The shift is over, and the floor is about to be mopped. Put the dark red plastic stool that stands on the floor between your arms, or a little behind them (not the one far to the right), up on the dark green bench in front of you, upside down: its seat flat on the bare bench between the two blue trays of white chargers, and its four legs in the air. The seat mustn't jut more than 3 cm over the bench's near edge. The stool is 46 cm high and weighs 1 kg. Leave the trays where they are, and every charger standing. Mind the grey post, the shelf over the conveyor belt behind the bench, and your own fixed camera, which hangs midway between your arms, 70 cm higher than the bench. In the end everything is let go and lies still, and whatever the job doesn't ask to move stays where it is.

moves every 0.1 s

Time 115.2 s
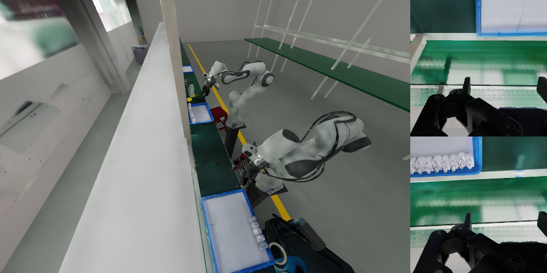C547 R492660538454588489519497402088e642616553 L535658321452588492520501402087e680615364

L498508507500502497500
L496516514500504494500
L494526524500507491500
L493532532501509488500
L493541541501512485500
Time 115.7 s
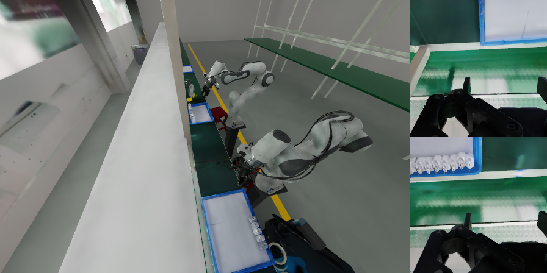C547 R492660538454588489519497402088e642616553 L535666327459591493515499401087e677612362

L494547548501513482500
L497552555500515480500
L501554559500515479500
L506554561499516478500
L510554561498516478500
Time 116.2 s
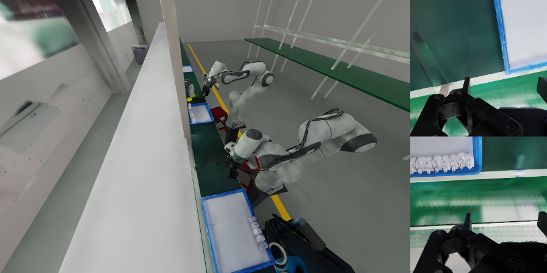C547 R492660538454588489519497402088e642616553 L535685346481598497495496400087e666602356

L515552560497515479500
L519552560497515479500
L525550559496515480500
L529549559495515480500
L535548558493515481500
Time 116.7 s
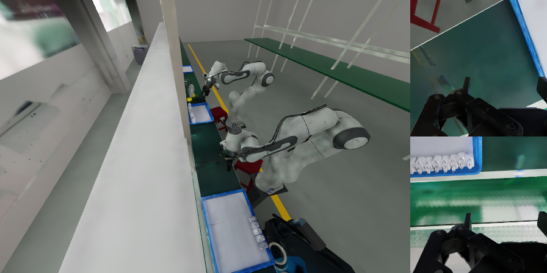C547 R492660538454588489519497402088e642616553 L543705367505600492472494404087e650594353

L538547557492516482500
L543545555491516483500
L546544553491516484500
L550543551490516485500
L552542550489517486500
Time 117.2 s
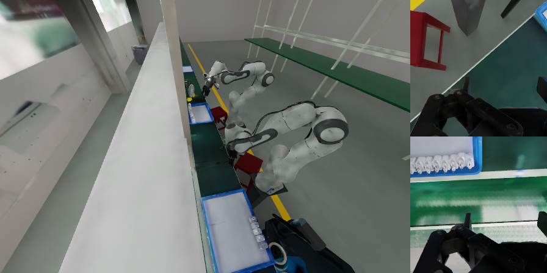C547 R492660538454588489519497402088e642616553 L560722384520595476449489414087e634589357

L554541550489517489500
L555540550489518490500
L557540548489518493500
L558540546488519495500
L559540543488520498500
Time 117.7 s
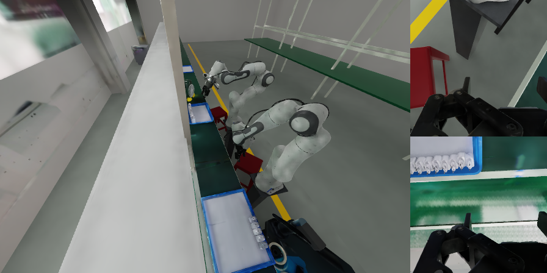C547 R492660538454588489519497402088e642616553 L583736399521587456429483431087e619589367

L561540542489520499500
L564540541491520501500
L566541540492520502500
L568542538493520504500
L570543536494520505500
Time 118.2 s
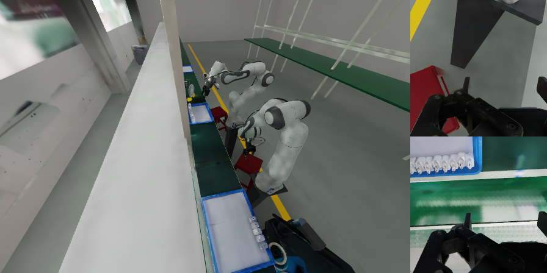C547 R492660538454588489519497402088e642616553 L606750411503582443414473456087e604596384

L572545533495519506500
L572546530496519507500
L570548525497520508500
L567548522498520509500
L563550517499521511500
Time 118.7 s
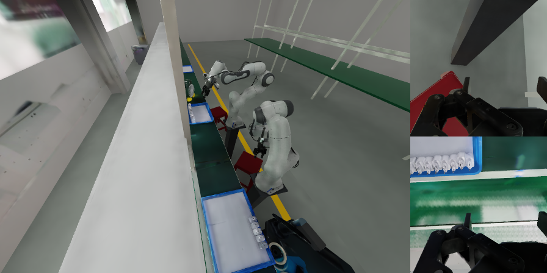C547 R492660538454588489519497402088e642616553 L634765419481580443408465481087e604612408

L560551515500522512500
L556553512501522513500
L553555511502523514500
L548557509504523515500
L545559508506524516500
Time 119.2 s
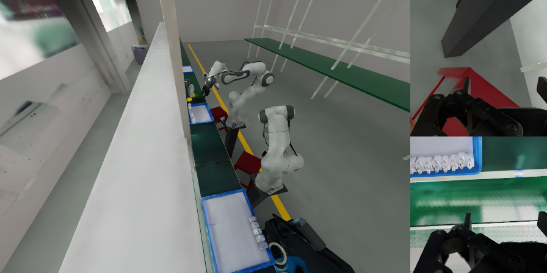C547 R492660538454588489519497402088e642616553 L656784419455576454412453507087e626632425

L539561508508525516500
L535562508510525516500
L530562510512526516500
L526561512513526516500
L522560514515526515500
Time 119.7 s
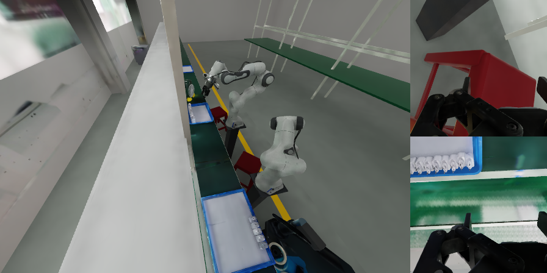C547 R492660538454588489519497402088e642616553 L668805418431570481428437527087e655654425

L520559516517527515500
L517557519519527514500
L516554520521527514500
L515550522522527512500
L515546523522526511500
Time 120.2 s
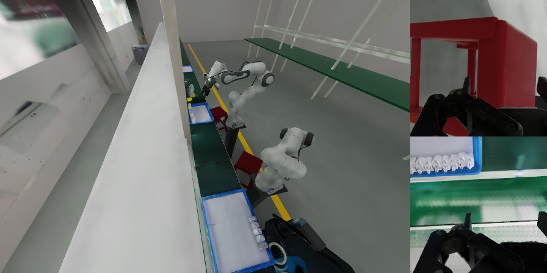C547 R492660538454588489519497402088e642616553 L673825421421558521450420533087e677676412

L514537523520523509500
L513529522518520507500
L512521520515516505500
L510516519513513503500e503534481
L508509516510508502500e499523491
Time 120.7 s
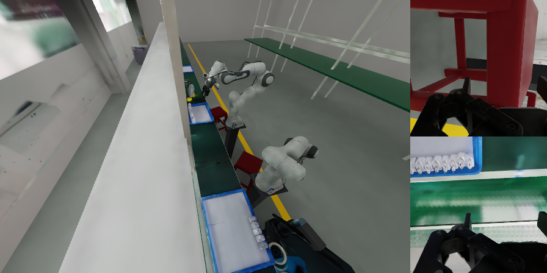C547 R492660538454588489519497402088e642616553 L676835426426546548464411529087e685691399

L506504512506504501500
L505501508504501500500
L505499506
L505498504
L504498503
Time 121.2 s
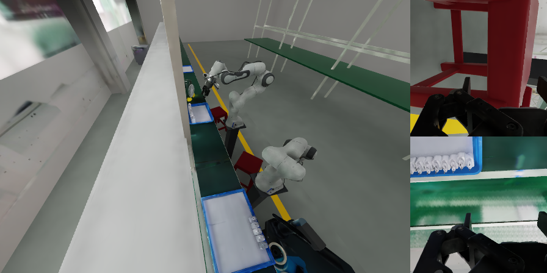C547 R492660538454588489519497402088e642616553 L677836428426544552465410526087e684694398

L503499501
hold
hold
hold
hold
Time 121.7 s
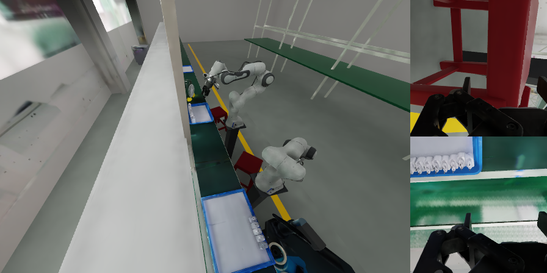C547 R492660538454588489519497402088e642616553 L677836428427544552464410525087e684695398

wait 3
L490502504
L479504509501501502500
L464508514501501503500
L453511518502501503500
L453511518502501503500e485508515
L459511517e485507515
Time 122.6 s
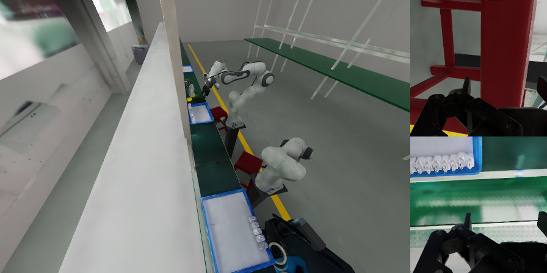C547 R492660538454588489519497402088e642616553 L665838433425539554468408523087e681698401

L468509514
L473506514
L478505514
L479505514
L480505513
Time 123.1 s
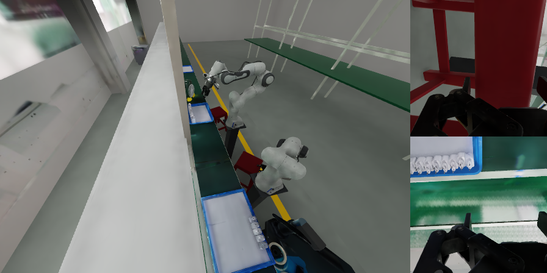C547 R492660538454588489519497402088e642616553 L656841439425538554469407522087e676700405

L480506512
L485504508
L491503505
L496502502
L498501501
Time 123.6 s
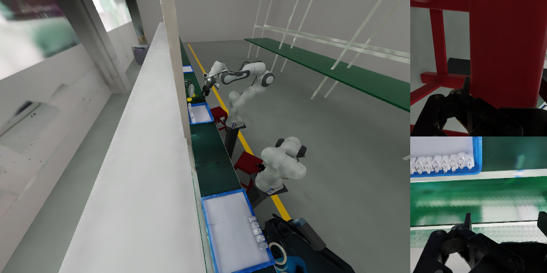C547 R492660538454588489519497402088e642616553 L652842441424538553469407522087e675700406

hold
L498501501
L498500501
L499498501
L499498501
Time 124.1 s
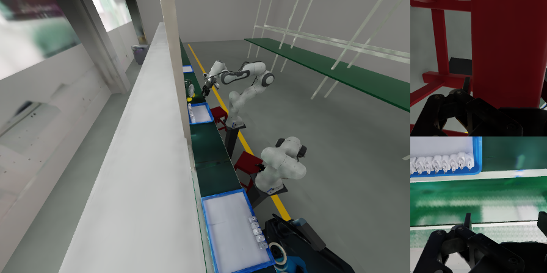C547 R492660538454588489519497402088e642616553 L652843441425539554468408523087e675700406

L499498501
L499498501
hold
hold
L502498500
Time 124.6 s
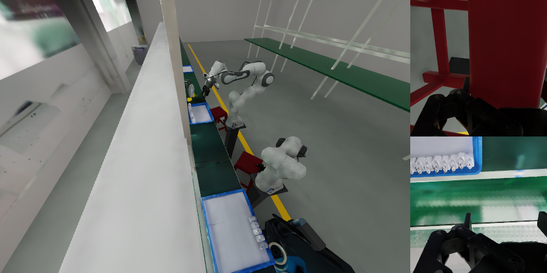C547 R492660538454588489519497402088e642616553 L651843442426540554468408523087e675699406

L502498499
L502498499500500501460
L501497499500500501460
L501497498500500501460
L501497499500500501460
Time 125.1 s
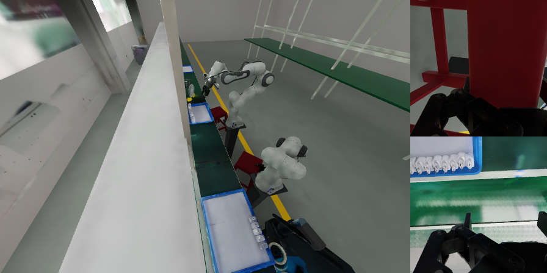C547 R492660538454588489519497402088e642616553 L651842442426539554468408523085e675699406

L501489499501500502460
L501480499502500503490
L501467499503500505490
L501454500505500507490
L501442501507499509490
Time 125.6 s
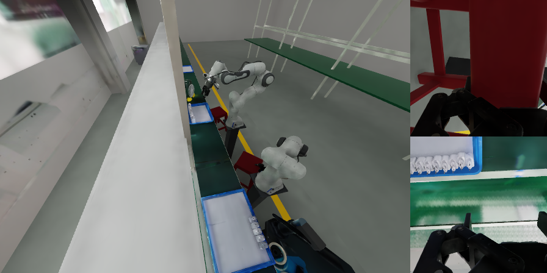C547 R492660538454588489519497402088e642616553 L651839441426538555470407523081e676696406

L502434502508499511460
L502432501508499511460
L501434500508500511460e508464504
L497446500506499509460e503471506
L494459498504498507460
